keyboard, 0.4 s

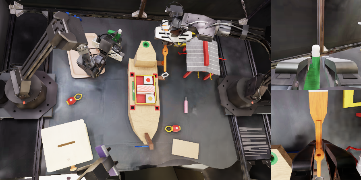R 269 740 479, 1 97 23, 100 -1 2, 10. L 63 792 534, 48 -6 88, 88 0 -48, 17. Camera 861, 17 93 32, 98 -18 0

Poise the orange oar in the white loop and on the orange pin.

R> d4 f12 s25 k5 x10 L> a10 r9 s17 z18
